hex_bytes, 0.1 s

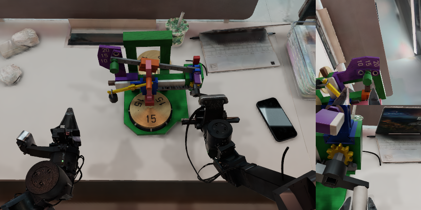R 157 727 405, -5 26 96, 100 0 5, 15. L -206 577 284, -5 3 100, 20 -98 4, 19. Camera 862, 1 88 48, 100 -1 0

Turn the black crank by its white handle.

81F8037F9800800800FFF800800800800800800CBF
